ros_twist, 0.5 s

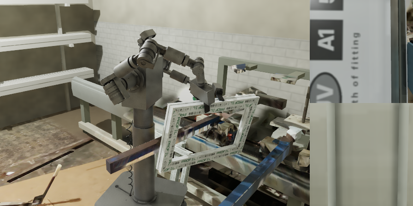R 465 -193 1290, 7 31 -95, 77 -62 -14, 52. L 537 -107 1284, 43 -90 -10, -17 3 -99, 63. Base. Camera 754 -1623 1840, -35 87 -34, 93 37 0

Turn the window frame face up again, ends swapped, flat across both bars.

right_twist: {linear: {x: 0.008, y: 0.002, z: -0.004}, angular: {x: 0.09, y: -0.04, z: 0.01}}
right_gripper: {position: 0.012}
left_twist: {linear: {x: 0.009, y: 0.001, z: 0.008}, angular: {x: 0.09, y: -0.05, z: 0.00}}
left_gripper: {position: 0.023}
cmd_vel: {linear: {x: 0.000, y: 0.000}, angular: {z: 0.000}}
